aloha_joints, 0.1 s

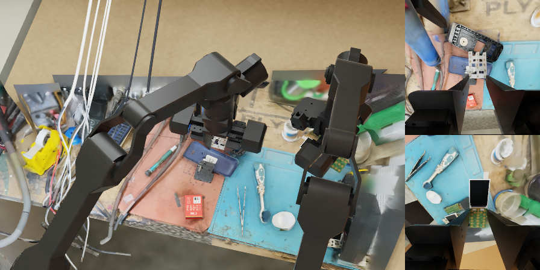R joints -6 111 93 -72 0 -68, 364 -269 102, -1 0 -100, 88 -47 0, 31. L joints -37 134 120 -75 0 -31, 366 -45 68, 2 0 -100, -11 -99 0, 29. Camera -366 -146 1219, 55 10 -83, 18 -98 0
[-0.640, 2.337, 2.098, -1.316, -0.005, -0.535, 0.33, -0.097, 1.943, 1.619, -1.249, 0.005, -1.186, 0.36]

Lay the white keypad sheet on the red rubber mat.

[-0.634, 2.262, 1.970, -1.265, -0.004, -0.598, 0.30, -0.097, 1.943, 1.619, -1.249, 0.005, -1.186, 0.29]
